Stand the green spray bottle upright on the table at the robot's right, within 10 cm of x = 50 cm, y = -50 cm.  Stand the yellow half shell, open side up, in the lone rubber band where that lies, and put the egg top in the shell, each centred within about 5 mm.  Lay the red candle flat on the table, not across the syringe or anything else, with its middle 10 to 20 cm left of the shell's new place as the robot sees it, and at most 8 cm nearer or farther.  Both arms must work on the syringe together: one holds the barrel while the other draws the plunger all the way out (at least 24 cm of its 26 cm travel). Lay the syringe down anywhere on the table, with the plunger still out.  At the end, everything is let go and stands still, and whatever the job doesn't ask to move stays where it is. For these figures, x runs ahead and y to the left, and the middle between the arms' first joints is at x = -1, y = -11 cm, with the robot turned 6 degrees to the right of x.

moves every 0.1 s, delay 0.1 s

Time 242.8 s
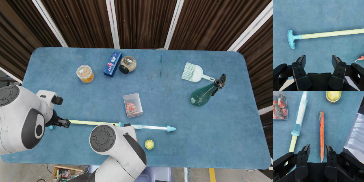C569 R481688260501600503525503403036e543551193 L415680277499600493599500484060e435550185

R505500487496498501500
R505500488497498501500
R504499490
R504497494
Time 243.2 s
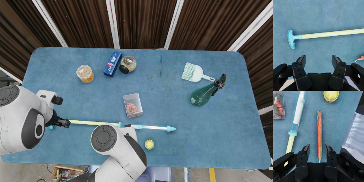C569 R481689257501600500526500403036e543551193 L415680277499600493599500484060e435550185

R503495497
R503495500
R503496501
R502498501
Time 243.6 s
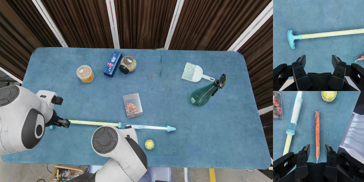C569 R482688256500600500526500404036e544551191 L415680277499600493599500484060e435550185

R502500501
hold
R500502501
R499502501
